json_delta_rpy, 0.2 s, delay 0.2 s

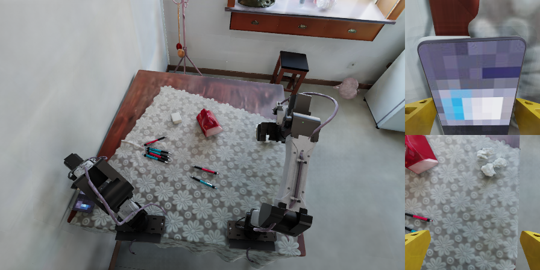R 277 -274 322, 49 -1 -87, 0 -100 2, 94. L 127 480 33, 1 34 -94, -8 -94 -34, 77. Camera -190 -15 968, 57 1 -82, 6 -100 3

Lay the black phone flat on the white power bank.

{"left": {"position": {"x": -0.3, "y": 2.6, "z": 0.4}, "grip": 0.44}}
